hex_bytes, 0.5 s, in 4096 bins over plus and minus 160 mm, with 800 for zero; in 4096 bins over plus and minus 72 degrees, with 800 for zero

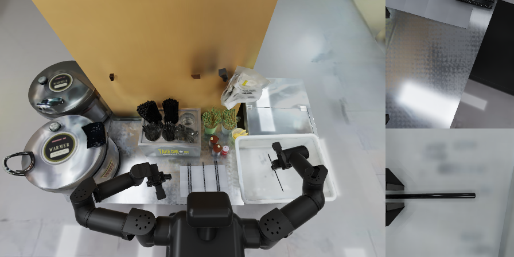R 537 1355 366, 0 100 0, 98 0 21, 16. L -218 1253 252, 1 100 0, -94 1 -34, 107. Camera 1380, -1 90 44, 100 2 0

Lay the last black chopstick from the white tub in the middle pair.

7FD7FE863800800800D6B800800800800800800000
